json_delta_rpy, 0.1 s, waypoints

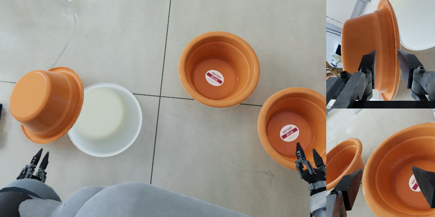R 362 -356 222, 86 25 -43, 5 -90 -43, 69. L 98 448 131, 98 3 -17, -14 -48 -86, 28. Camera 114 31 1196, 23 7 -97, 30 -95 0

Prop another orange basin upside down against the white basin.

{"right": {"position": {"x": -21.5, "y": -11.0, "z": -9.3}, "rotation": {"roll": 5.5, "pitch": -0.1, "yaw": -2.4}, "grip": 0.57}, "left": {"position": {"x": 30.6, "y": -1.3, "z": 35.7}, "rotation": {"roll": -0.6, "pitch": 2.6, "yaw": 0.0}, "grip": 0.33}}
